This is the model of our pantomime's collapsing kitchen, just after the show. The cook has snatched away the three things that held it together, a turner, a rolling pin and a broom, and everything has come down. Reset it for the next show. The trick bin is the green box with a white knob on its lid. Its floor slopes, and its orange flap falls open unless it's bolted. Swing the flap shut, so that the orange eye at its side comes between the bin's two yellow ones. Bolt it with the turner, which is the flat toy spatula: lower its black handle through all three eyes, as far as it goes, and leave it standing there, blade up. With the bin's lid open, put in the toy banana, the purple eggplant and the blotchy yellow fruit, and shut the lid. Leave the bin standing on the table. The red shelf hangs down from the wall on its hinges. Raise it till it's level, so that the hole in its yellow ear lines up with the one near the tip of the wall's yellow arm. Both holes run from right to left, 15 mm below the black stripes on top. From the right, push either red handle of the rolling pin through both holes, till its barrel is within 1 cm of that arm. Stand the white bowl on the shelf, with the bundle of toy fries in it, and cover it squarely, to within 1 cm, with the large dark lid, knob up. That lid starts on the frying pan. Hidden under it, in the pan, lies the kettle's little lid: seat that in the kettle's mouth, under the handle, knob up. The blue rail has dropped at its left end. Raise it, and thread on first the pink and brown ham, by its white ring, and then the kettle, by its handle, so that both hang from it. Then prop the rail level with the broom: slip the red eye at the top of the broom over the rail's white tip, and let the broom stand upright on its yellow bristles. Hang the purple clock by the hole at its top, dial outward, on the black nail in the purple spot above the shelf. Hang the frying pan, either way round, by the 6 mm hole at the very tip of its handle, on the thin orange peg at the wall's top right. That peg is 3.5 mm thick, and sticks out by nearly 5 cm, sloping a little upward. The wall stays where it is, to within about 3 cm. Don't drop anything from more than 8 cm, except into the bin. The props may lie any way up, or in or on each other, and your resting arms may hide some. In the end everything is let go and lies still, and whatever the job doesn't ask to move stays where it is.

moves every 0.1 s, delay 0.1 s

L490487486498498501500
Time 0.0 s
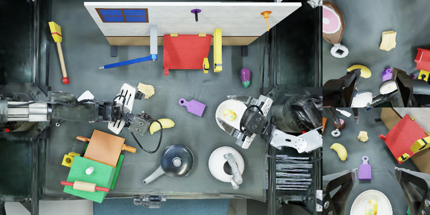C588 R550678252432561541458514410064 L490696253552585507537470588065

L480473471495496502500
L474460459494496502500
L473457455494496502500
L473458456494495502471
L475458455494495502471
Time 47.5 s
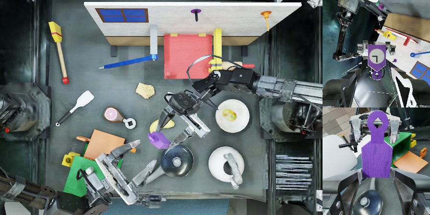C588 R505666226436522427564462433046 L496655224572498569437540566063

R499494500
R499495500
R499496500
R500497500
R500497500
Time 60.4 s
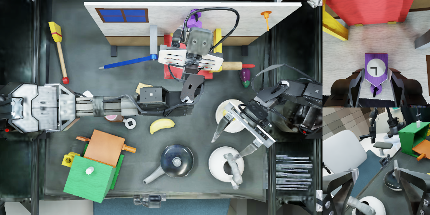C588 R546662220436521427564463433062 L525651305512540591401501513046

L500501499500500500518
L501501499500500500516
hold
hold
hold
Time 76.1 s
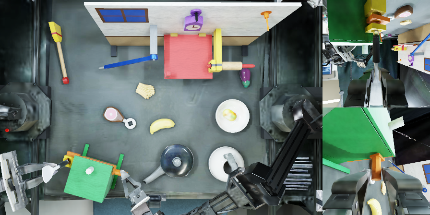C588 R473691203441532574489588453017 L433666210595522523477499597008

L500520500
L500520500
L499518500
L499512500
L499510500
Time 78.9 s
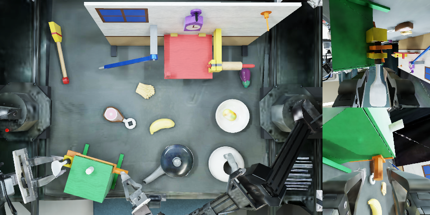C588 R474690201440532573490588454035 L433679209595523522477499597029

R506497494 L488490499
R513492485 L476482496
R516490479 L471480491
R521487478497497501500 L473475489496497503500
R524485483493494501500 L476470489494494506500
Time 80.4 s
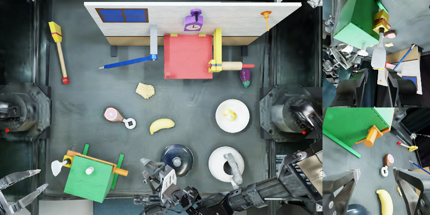C588 R490692209423552537505562422058 L430654207567563539443511581038

R515516527485489498500 L525486496483487513500
R516515527485489497500 L526491496483487512500
R518515526486490496500 L526494496483487512500
R520517525486490493500 L525499495484487512500
R521519525487490491500 L524502495483487512500
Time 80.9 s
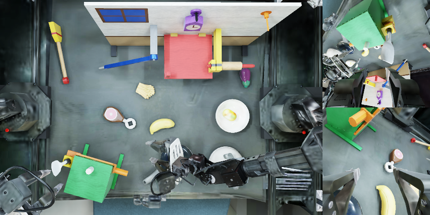C588 R496696219420560510519540410058 L440652208544583535425513565039

R522518525487491489500 L522506494483487512500
R524519525488492487500 L521508495483487512500
R526517523489493485500 L520510494484488512500
R526516521491495484500 L518511494484488511500
R519514513494497488500 L514506494488492507500
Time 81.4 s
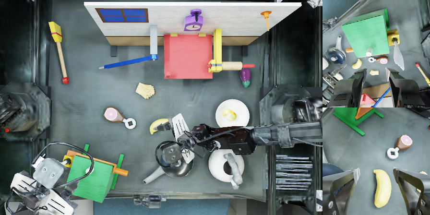C588 R504699229431571489534519408058 L447659208520596522411508546039

R518513510496498488500 L513505494489493506500
R518513507496498487500 L512505493489493506500
R517512509498497487500 L513505494489492505500
R511508509499498491500 L511502496492494503500
R507505507499500493500 L510501495493496502500
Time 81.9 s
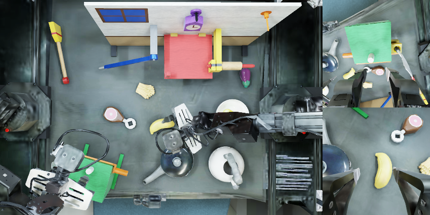C588 R511702233444581483539508408058 L449664208507599512407502535039

R506504504498500493500 L510500495493496502500
R507505504498500492500 L511501496493495502500
R507505505498501492500 L511501496493495502500
R506504505499501493500 L511502496493495503500
R505503504499501494500 L510500496493496502500
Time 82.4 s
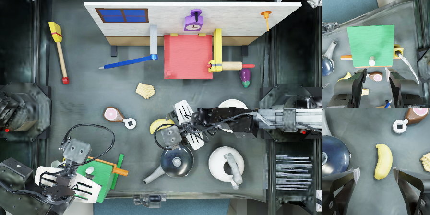C588 R514703234452586481540502408058 L450667207500600505405498530039

R503504503499500496500 L509498496495497500500
R500503501 L508495496497498498500
R499504501 L507495496498499498500
R499503500 L507494497498499498500
R499504500 L507494496498499498500
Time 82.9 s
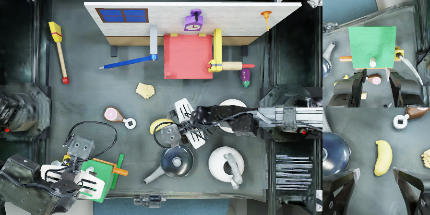C588 R515702235455587481540501408058 L451667207498600502404497528039

R499504500 L505496498
R499504500 L503498499
R500504500 L502498499
R500504500
R500502500
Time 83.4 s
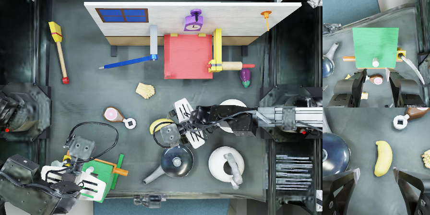C588 R515703235455587480540500408058 L452666206499600501404499527039

hold
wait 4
R490506505 L500508501
R481511510 L500515501
R484509509 L499514501
R488512505 L497516502
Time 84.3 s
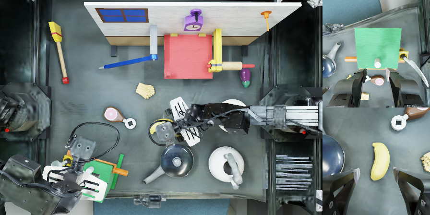C588 R511706237455587481540500408058 L454668206501600500404501527039

R490515501 L496517502
R491516500 L496517502
R493511500 L496514502
R495508500 L496513503
R496508499 L496512503
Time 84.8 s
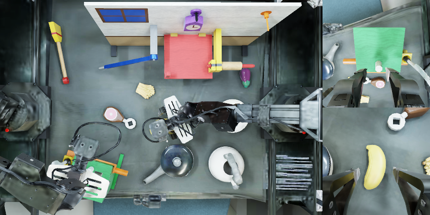C588 R507712238455587481539500408058 L454672206501600500404501527039

R497508498 L496512503
R497507498 L495511502
R497507497 L495511502
R497506497 L495511502
R498505497 L496510503
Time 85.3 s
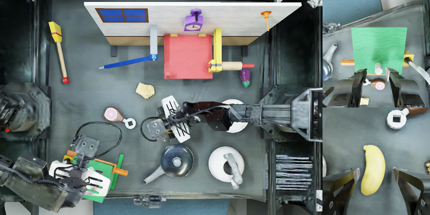C588 R506716238455587481539500408058 L454675206501600500404501527039

R499502497 L495508502
R499499497 L495507502
R500499497 L495506503
R500499497 L495505502
R500499497 L496505503
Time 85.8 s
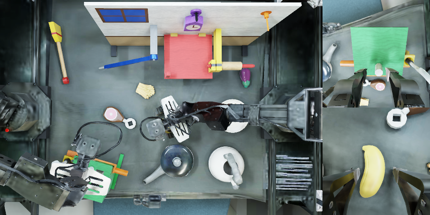C588 R505716238455587481539500408058 L454676206501600500404501527039

R501499497 L496504501
R501499497 L498503501
R501499498
hold
hold
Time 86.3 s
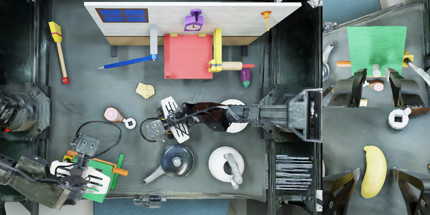C588 R505716237455587481539500408058 L453677206499600501404499527039

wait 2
L500499500500500499495
L500500499500500499495
L499499500500500500495
L499499500500500500495
L500499500500500500495
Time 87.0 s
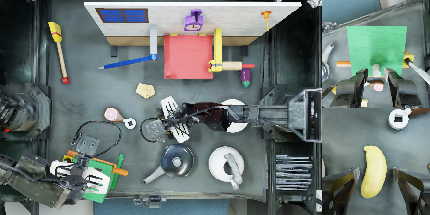C588 R505716237455587481539500408058 L453677206499600500404499527032

L500499499500500500495
L500499499500500500495
L500499499500500500495
L500499500500500499495
L500499500499500499495
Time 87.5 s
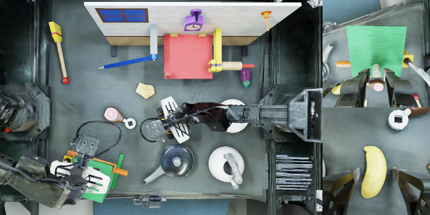C588 R505716237455587481539500408058 L453677207499600501404499527023

L500499499499500500495
L500499499499500500495
L500499500500500499495
L500499500500500500495
L500500500500500500495
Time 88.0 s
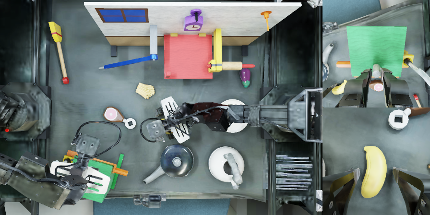C588 R505716237455587481539500408058 L453677206499600500404499527016

L501500500500500500495
L501500500500500500495
L500500500500500500495
L500500500500500500508
hold
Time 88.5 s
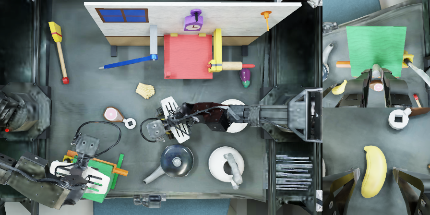C588 R506716237455587481539500408058 L453677206499600500404499527016

hold
hold
R499500500500500501460
R500500500500500501460
R500500500500501500460
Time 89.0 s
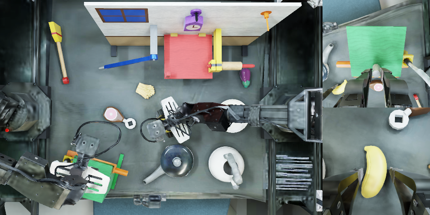C588 R505716237454587481540500408036 L453677206499600500404499527016

R500501500500500500465
R500500500500500500466
R499500500500500500467
R500500500500500500467
hold
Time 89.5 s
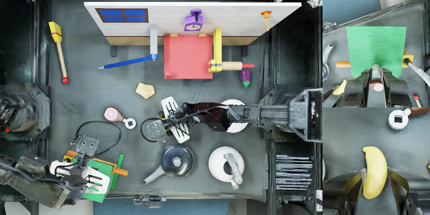C588 R506716237454587481540500408035 L453677206499600500404499527016

hold
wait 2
R500482500 L498481492505500498500
R500464500 L495463483511500496500
R489449496500499503490 L491456470515501495500
R478444491499498505490 L488459460515502496500
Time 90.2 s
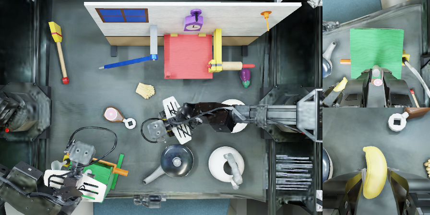C588 R506708237455587480539499408034 L451668202503599511403500525016

R471454485499498506490 L488474458514502497500
R467462482498497507490 L488484459512501497500
R466469480498497508490 L489491461511501497500
R465473480497497507490 L489499461511501497500
R464476480497498507490 L489505462511501497500
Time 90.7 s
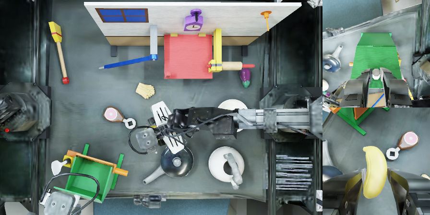C588 R494691230448582476542500409034 L446660185508595529404500526016

R465478479497498506490 L489508462511500497500
R465479478497498506490 L493507475507500498500
R464479477497498506490 L497503488503500499500
R464479478497498506490 L500500496
R464480478497498507490 L500499498
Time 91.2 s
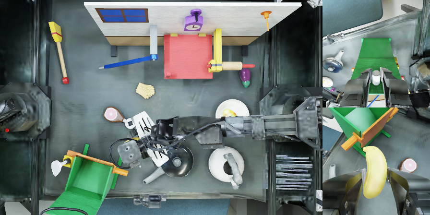C588 R480682221442576471545500411034 L444662176510592538404499527016

R464480477497498507490 L500499498
R463481476496498507490 L500499498
R463481475496498507490 L500499498
R463481475497498507490
R464481474497498507490
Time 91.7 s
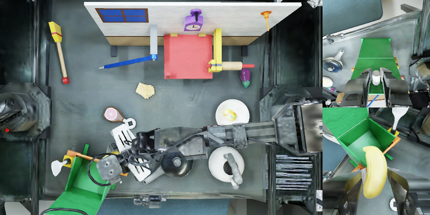C588 R467675212437570466547500412034 L444662176510592538404499526016

R464482474497498507490
R464483473497498508490
R464484474497498508490
R470500477497498507490
R477513483497498506490
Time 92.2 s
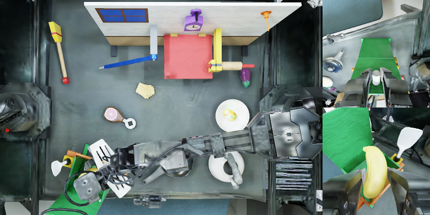C588 R452671201431561461550501413034 L444662176510592538404499526016

R485512490498499505490
R491512495498500503490
R494511497
R496514498
R498512498
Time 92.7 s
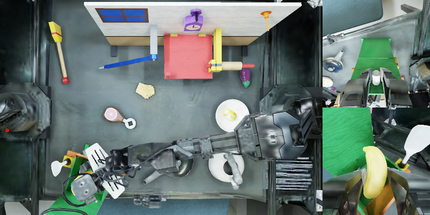C588 R448678198430558459551501414034 L444662176510592538404499526016

R499511499
R499510499
R499510499
R499510499
R499509499
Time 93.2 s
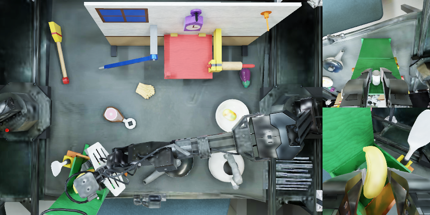C588 R448682198430558459551501414034 L444662176510592538404499526016

R499509499
R499509499
R499506499
R499503499
hold
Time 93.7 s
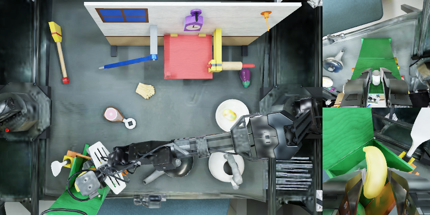C588 R448685198430558459551501414034 L444662176510592538404499526016

R500501499
R500501498
hold
hold
hold
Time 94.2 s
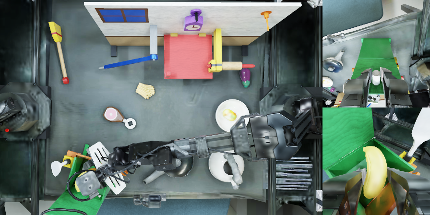C588 R448685198429558459551501414034 L444662176510592538404499526016

hold
hold
R500500500500500500514
R500499500500500500511
R499498501500500500509
hold
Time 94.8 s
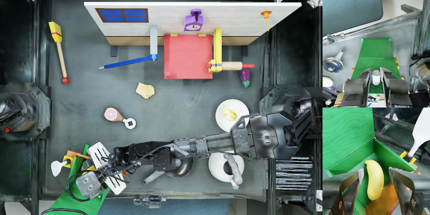C588 R448685198429558459551501414044 L444662176510592538404499526016

R499498501
hold
R499479500
R499459501
R510450506504498499500
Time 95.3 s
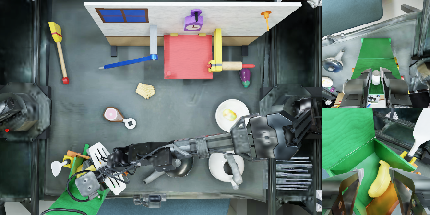C588 R448684198431559459551500414044 L444662176510592538404499526016

R520445512507495499500
R529458519509493497500
R534478523510493496500
R537495528511493494500
R538501527511493493500
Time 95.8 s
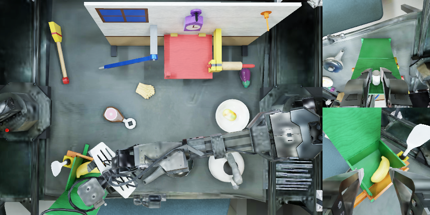C588 R460673203440570461560507420044 L444662176510592538404499526016

R538502525510493493500
R538503525510493494500
R528501519507495496500
R528501520506495496500
R532504521507493495500
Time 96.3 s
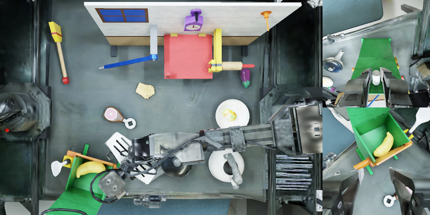C588 R473675210450579464568511428044 L444662176510592538404499526016

R537506525509492494500
R528503520507495496500
R528504519506495495500
R532506520507494495500
R538508523508493494500
